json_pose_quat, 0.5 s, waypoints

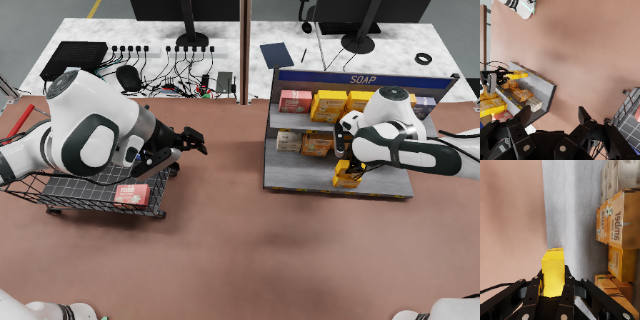R 508 -371 171, 0 0 -100, 100 -8 0, 34. L 388 145 390, 13 -48 -87, -24 84 -49, 89. Camera -6 10 1011, 54 1 -84, 2 -100 0
{"right": {"position": [0.508, -0.371, 0.171], "rotation": [0.003, -0.735, -0.678, 0.000], "gripper": 0.034}, "left": {"position": [0.388, 0.145, 0.390], "rotation": [0.032, -0.133, 0.958, -0.252], "gripper": 0.089}}

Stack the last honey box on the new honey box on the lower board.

{"right": {"position": [0.508, -0.374, 0.167], "rotation": [0.001, -0.728, -0.685, 0.000], "gripper": 0.000}, "left": {"position": [0.389, 0.144, 0.391], "rotation": [0.032, -0.140, 0.956, -0.254]}}
